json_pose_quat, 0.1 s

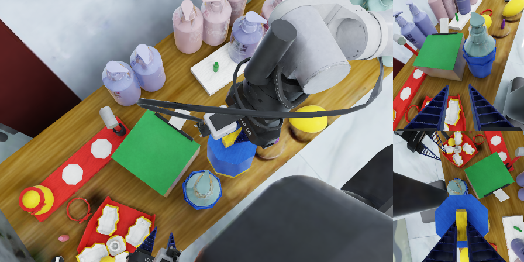R 233 -156 365, -2 44 -90, 96 -23 -14, 16. L 195 80 201, 48 -66 -57, -87 -41 -26, 36. Camera 173 -1 1135, 15 -14 -98, -68 -73 0
{"right": {"position": [0.233, -0.156, 0.365], "rotation": [0.187, -0.774, -0.591, -0.129], "gripper": 0.016}, "left": {"position": [0.195, 0.080, 0.201], "rotation": [0.140, 0.717, -0.522, 0.439], "gripper": 0.036}}

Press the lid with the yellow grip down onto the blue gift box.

{"right": {"position": [0.225, -0.121, 0.370], "rotation": [0.175, -0.730, -0.648, -0.128], "gripper": 0.000}, "left": {"position": [0.194, 0.080, 0.201]}}
